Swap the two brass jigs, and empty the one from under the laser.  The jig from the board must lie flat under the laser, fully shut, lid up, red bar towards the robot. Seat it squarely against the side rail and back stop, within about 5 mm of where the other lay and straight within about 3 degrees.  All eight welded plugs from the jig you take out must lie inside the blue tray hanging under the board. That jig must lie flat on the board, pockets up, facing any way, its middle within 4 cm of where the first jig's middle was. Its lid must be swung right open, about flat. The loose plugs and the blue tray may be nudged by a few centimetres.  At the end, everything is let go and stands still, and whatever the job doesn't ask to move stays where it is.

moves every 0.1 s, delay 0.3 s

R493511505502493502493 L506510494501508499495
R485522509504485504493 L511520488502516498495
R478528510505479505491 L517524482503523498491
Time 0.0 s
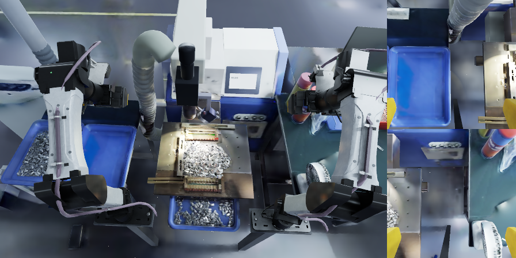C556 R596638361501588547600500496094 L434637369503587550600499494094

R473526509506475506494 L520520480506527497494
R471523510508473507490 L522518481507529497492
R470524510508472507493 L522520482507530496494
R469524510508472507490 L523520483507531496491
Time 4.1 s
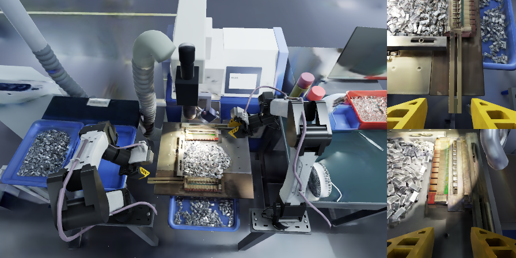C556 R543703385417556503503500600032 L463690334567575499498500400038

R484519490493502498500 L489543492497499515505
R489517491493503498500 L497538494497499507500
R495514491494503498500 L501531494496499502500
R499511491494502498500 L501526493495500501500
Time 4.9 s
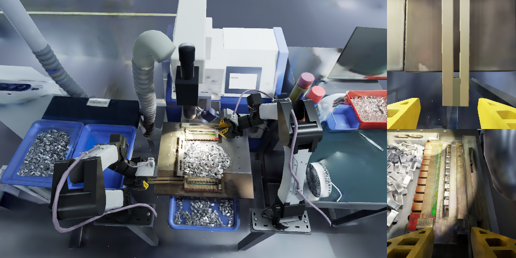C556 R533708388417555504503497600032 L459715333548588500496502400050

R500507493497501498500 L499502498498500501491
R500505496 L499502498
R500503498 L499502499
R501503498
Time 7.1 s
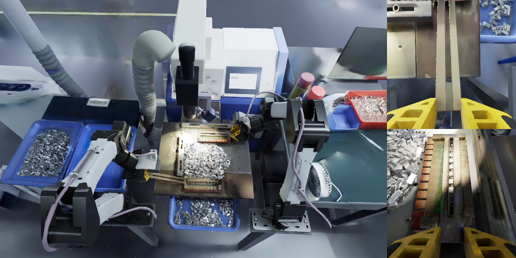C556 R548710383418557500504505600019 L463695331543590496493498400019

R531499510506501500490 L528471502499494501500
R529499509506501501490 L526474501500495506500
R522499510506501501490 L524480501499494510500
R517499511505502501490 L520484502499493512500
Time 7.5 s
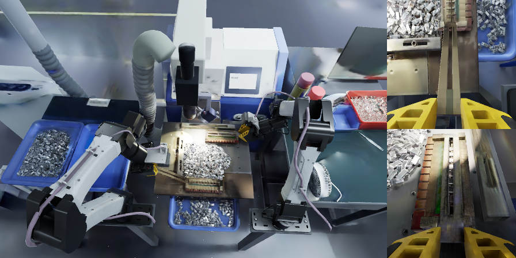C556 R556710383418557501505505600019 L473684332543590497492501400019

R512499511504502501490 L520486505500492514500
R511499511504502501490 L522486506502493515500
R511499511504502501490 L526488507503493517500
R511499511504502501490 L528489507503493518500
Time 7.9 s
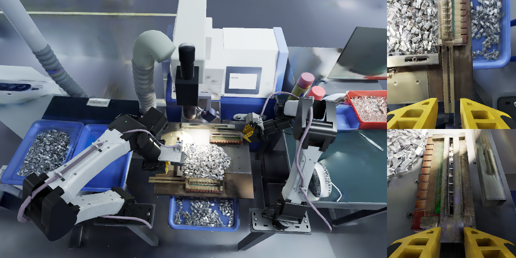C556 R560710382418557501504504600019 L482678330533594496490499400019

R510499510504502500490 L529492508504493519500
R506499508504501500490 L530494508504494518500
R504499507503500500531 L530497508505495517500
R503499506503500500531 L530499508505495517500
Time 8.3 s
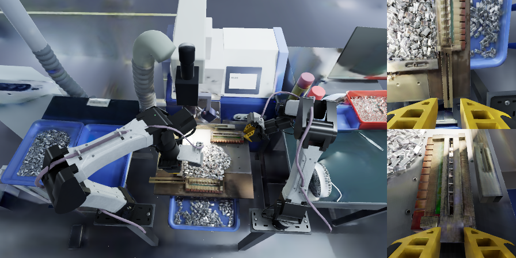C556 R561710383417556502505504600019 L492676329514599495491497400019

R503494502503500502532 L536505508504496512500
R500488497503500504515 L544510508504496507500
R500485495502500506520 L547520506503497503500
R501482492501500507514 L549526504503497501500
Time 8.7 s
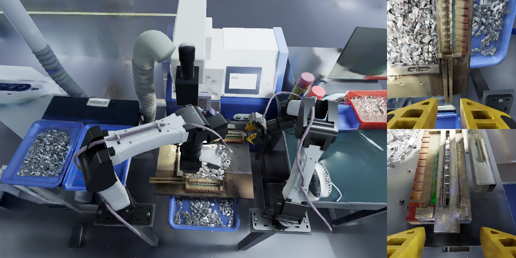C556 R564712384418558503506503600052 L503676329493600497493496400019

R500481492502500508519 L545535503502497500500
R499480493503500508514 L542540504502498500500
R497482496503500507506 L534546503
R494484498503500506500 L529550503
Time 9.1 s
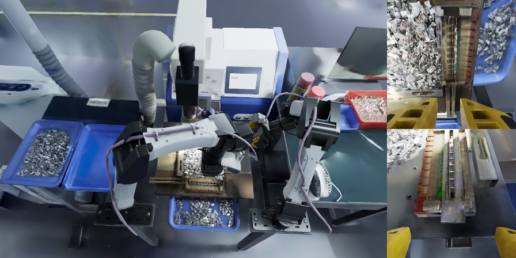C556 R566711383417556503506503600079 L519685329488599499494498400019

R493485499503500505500 L519551503
R493486499502500504500 L510552503
R494486498502500504500 L499538501500499503494
R494486499501500504500 L494523500499499504494
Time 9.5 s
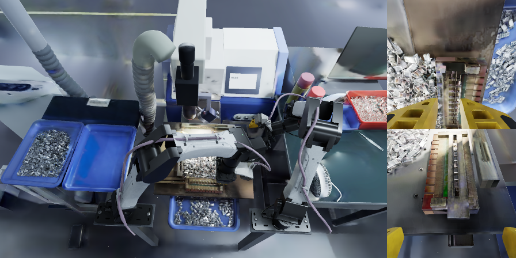C556 R567709382416554503505502600089 L531701329490599500495499400019

R494488499502500503500 L505509497
R496490500 L516507493
R496493499 L527506491
R497498498 L531504490
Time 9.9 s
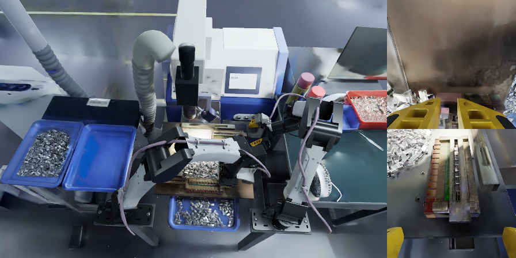C556 R567708381415552503505502600089 L534711330490599501496500400014

R498502497 L523500496
R499502498 L512499500
R499502499 L503499502
L502500502
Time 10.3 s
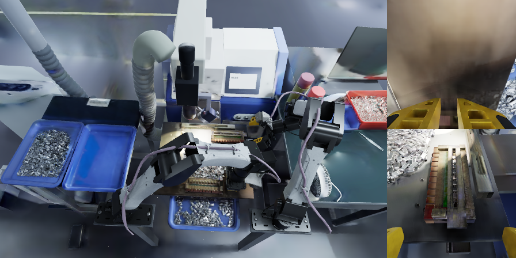C556 R566705382414550505506500600089 L541713327488599501495501400014

L502500502
L502500502
L501501502
hold
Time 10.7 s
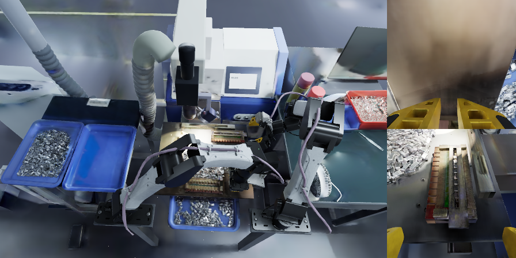C556 R566706381414550505506500600089 L543713326488599501496501400014

hold
hold
hold
hold
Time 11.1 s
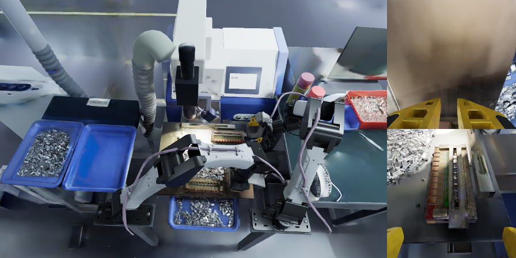C556 R566706381414550505506500600089 L543713327488599501496501400014

L495482500500500496505
L489464501500500493505
L474454503500500488505
L465447506501500482500
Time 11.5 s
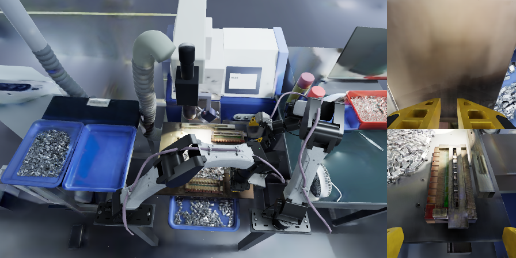C556 R566706382414550505506500600089 L544713326488599501496500400014

L451455507501501479500
L440467505500502479500
L431478503499503480500
L431482501499503480500
